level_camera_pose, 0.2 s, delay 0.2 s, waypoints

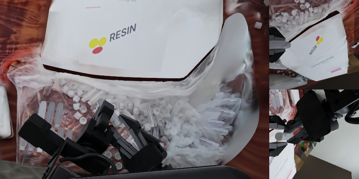R -35 720 108, -63 1 77, 73 -34 60, 29. L -68 713 140, 19 62 76, 55 -71 44, 18. Camera 915, 0 97 26, 100 0 0
R491680277437501577573466560029 L483678285519562576555429544018

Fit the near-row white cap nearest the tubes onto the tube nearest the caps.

R499680272437501577573466560030 L478683285520568571569439539004
